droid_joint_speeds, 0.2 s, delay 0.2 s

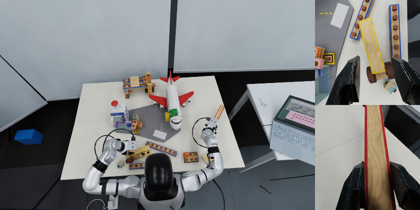R joints -33 -63 9 14 82 34 -48, 359 -399 102, 62 -56 -55, -60 -79 12, 31. L joints -62 104 -31 -31 -50 31 -69, 215 141 203, 10 -51 -86, -99 5 -15, 42. Camera -83 6 1153, 52 -3 -85, -9 -100 -2

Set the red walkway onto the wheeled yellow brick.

[1.24, -0.10, -0.85, -0.80, 0.12, -0.59, 0.39, 0.76, -0.54, -0.61, -0.24, -0.37, 0.76, 0.55, -0.10, 0.48]
